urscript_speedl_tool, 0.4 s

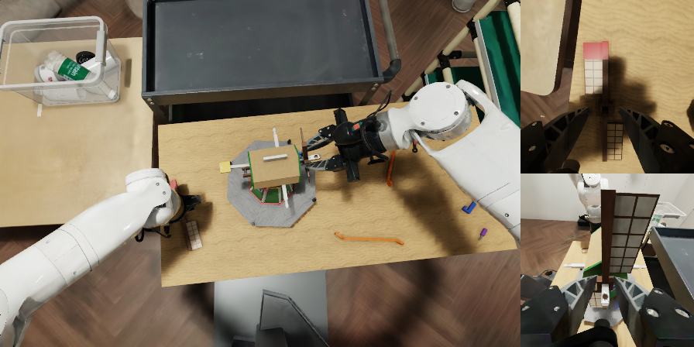R 106 618 187, -76 64 -11, -13 1 99, 24. L -222 831 93, -1 100 1, 95 1 30, 44. Camera 861, 0 97 24, 100 0 0

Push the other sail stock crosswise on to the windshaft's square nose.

speedl(in_tool([0.001, 0.000, 0.000, 0.00, 0.00, 0.00]), a=5) # right
rq_move(255) # right
speedl(in_tool([-0.002, 0.002, 0.020, 0.00, 0.00, 0.00]), a=5) # left
rq_move(118) # left
